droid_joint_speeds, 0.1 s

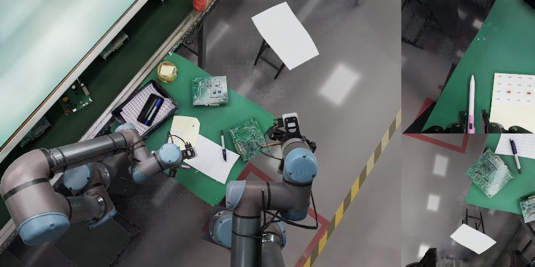R joints -72 -54 -111 -77 82 17, 379 -376 423, 49 -1 -87, 2 100 0, 88. L joints -130 -86 -138 -46 90 40, 187 -12 51, 0 0 -100, 98 20 0, 21. Camera 65 -165 1467, 20 7 -98, 34 -94 1

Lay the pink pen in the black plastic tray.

[0.00, 0.00, 0.00, 0.00, 0.00, 0.00, 0.00, 0.00, 0.00, 0.00, 0.00, 0.00, 0.00, 0.76]
